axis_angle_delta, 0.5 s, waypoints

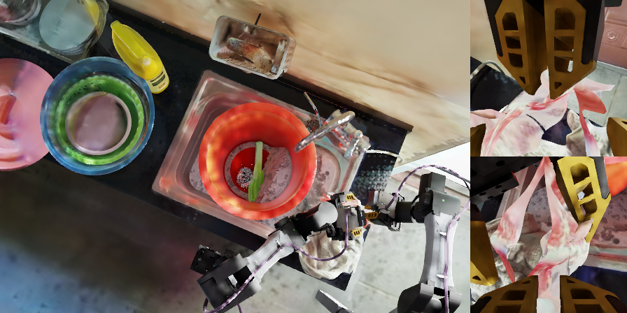R 322 -69 334, -26 69 -68, 97 18 -19, 10. L 301 -41 321, 48 -76 -44, -85 -53 -1, 78. Camera 141 263 1675, 13 5 -99, 40 -92 0

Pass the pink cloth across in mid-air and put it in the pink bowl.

right position: 0.1 -0.1 0.0; rotation: -0.10 -0.95 -0.28 0.4; gripper: 0.0
left position: -0.6 0.7 -0.6; rotation: 0.35 0.87 -0.34 1.5; gripper: 1.9
